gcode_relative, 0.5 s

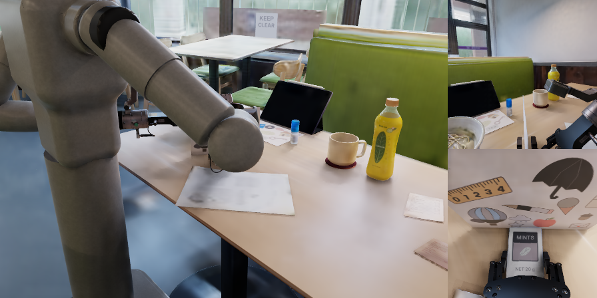R 390 -77 16, 39 61 -69, 84 -55 0, 58. L 349 24 130, 84 -55 1, -55 -84 0, 15. Camera -290 -893 511, 58 70 -40, 77 -64 0

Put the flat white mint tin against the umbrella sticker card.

T1 G91 G1 X1.5 Y1.8 Z0.3 A0.0 B0.0 C0.0 S46.9
T2 G91 G1 X0.9 Y1.7 Z0.1 A0.0 B0.0 C0.0 S18.1
